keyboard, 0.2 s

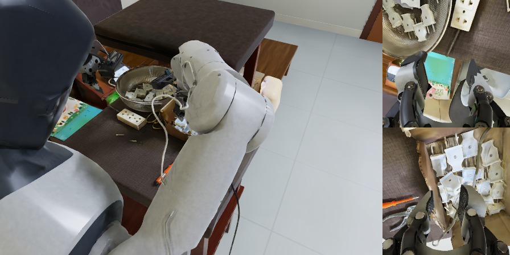R -20 614 666, -12 96 23, 71 -8 70, 36. L -302 569 779, 33 93 16, -32 27 -91, 52. Camera 714, 0 71 71, 100 0 0

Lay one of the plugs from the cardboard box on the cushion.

R> a5 f3 w14 k1 q4 z4 L> a14 r4 w2
